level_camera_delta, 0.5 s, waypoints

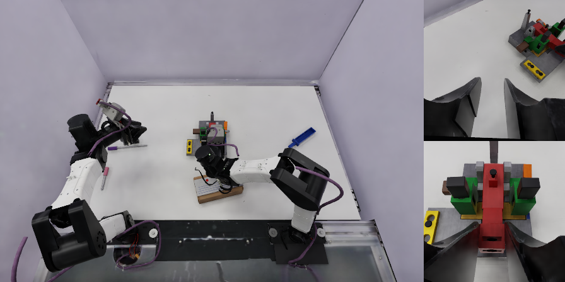R 9 768 447, -1 31 95, 100 0 1, 30. L -259 652 450, 66 19 73, 75 -5 -67, 33. Camera 853, 1 86 51, 100 -1 0

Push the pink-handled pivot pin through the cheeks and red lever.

R500500500500500500470 L422563477423455513499
